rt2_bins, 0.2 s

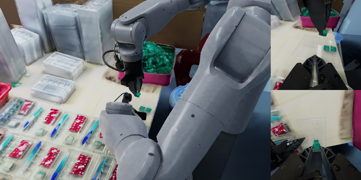R 327 -23 80, -17 1 -98, -5 -100 -1, 19. L 326 37 20, 26 -72 -64, -94 -34 0, 0. Camera -28 677 759, 35 -68 -65, -88 -47 2

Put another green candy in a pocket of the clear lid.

0 128 128 119 128 127 135 217 128 128 128 128 128 128 255
